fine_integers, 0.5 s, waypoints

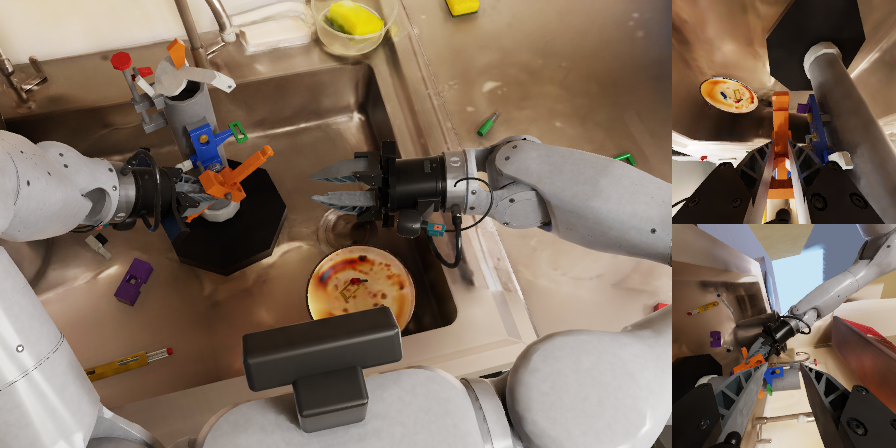R 346 -48 352, 21 98 -4, 18 1 98, 37. L 433 94 238, 21 -68 -70, 96 27 2, 14. Camera -71 19 1115, 43 -9 -90, -21 -98 0
34644,-4838,35205,4380,22116,21558,3694,43257,9358,23828,14764,19347,-5957,1388

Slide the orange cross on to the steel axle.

34667,-4826,35221,4359,22098,21561,3597,44075,9610,23833,14759,19341,-5958,0
